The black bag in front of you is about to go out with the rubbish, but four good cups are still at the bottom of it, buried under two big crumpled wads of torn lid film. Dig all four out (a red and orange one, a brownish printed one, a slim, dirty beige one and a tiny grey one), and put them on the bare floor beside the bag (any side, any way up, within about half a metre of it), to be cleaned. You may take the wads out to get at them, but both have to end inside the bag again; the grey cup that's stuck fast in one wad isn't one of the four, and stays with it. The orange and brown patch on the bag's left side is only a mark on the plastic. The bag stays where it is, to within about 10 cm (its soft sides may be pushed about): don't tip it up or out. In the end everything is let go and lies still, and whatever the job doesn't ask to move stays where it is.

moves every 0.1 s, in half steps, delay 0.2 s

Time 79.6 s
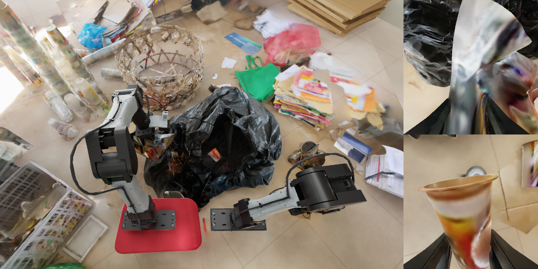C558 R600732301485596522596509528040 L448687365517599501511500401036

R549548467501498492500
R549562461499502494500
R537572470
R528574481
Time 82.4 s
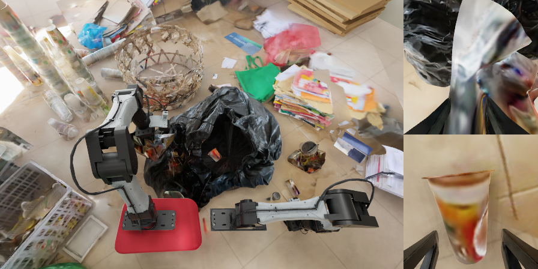C558 R611764291490597523597504525065 L448687365517599501511500401036

R503460494
R505420488
R509376489
R522348494499500490500
R500352518499496490500
R471368539501494494500
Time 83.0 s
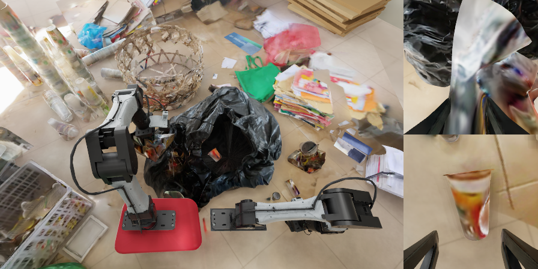C558 R611750290488596524597506525065 L448687365517599501511500401036

R449406557502492500500
R442436570504494502500
R437456574506496503500
R449468555506500503500
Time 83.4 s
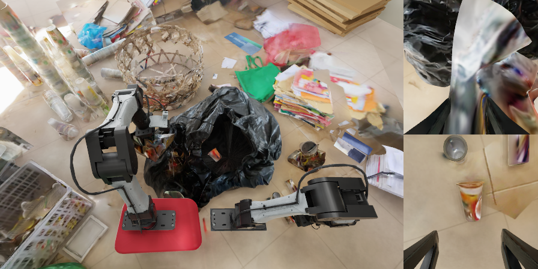C558 R608734295490597523596503529065 L448687365517599501511500401036

R453466555506500501506
R449464561506500501506
R440460574508498501500
R455466556508502501500
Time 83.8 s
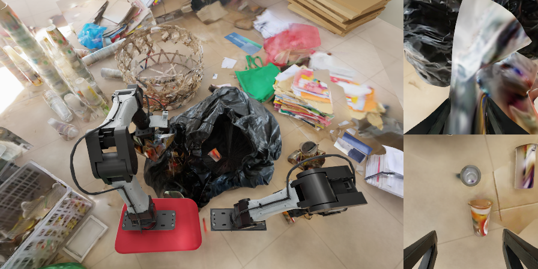C558 R600730303487596524594504533069 L448687365517599501511500401036

R453468555508504501500
R447468559506502503500
R436464572508498503500
R453470555508502501500
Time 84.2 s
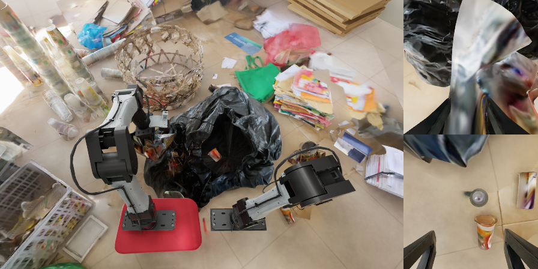C558 R592726313486596525593504538071 L448687365517599501511500401036

R449470553508504503506
R443470557506502503506
R436464568508500503500
R450470551506502503500
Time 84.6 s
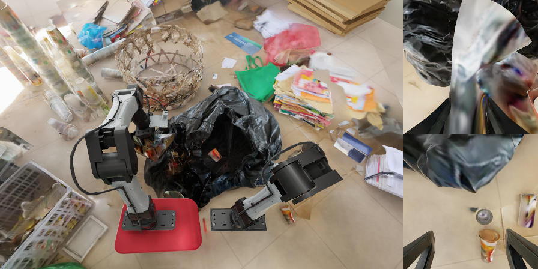C558 R585722322485595526591503541076 L448687365517599501511500401036

R446474547507504505500
R436478552507502505500
R425476561509498505500
R444478545509502505500
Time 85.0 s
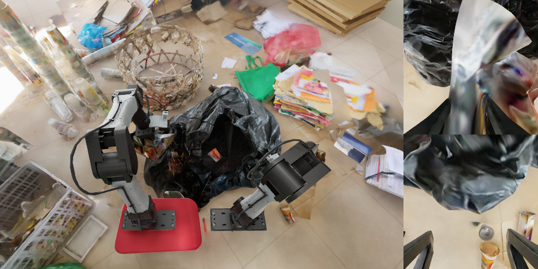C558 R578719331483595527589503545076 L448687365517599501511500401036

R442484542507502507500
R432488544507500505500
R418488552509496507500
R435488534507500507500
